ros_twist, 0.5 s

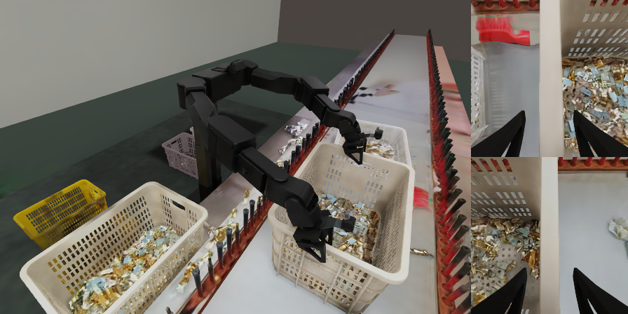R 805 -487 434, 55 1 -84, 1 -100 0, 51. L 800 24 426, 54 1 -84, 0 -100 -1, 52. Base. Camera 821 -922 980, -46 69 -56, 83 56 0

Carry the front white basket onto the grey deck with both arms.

right_twist: {linear: {x: -0.006, y: 0.004, z: 0.000}, angular: {x: 0.00, y: 0.04, z: -0.01}}
right_gripper: {position: 0.052}
left_twist: {linear: {x: -0.005, y: -0.003, z: 0.022}, angular: {x: 0.00, y: 0.00, z: -0.01}}
left_gripper: {position: 0.052}
cmd_vel: {linear: {x: 0.000, y: 0.000}, angular: {z: 0.000}}
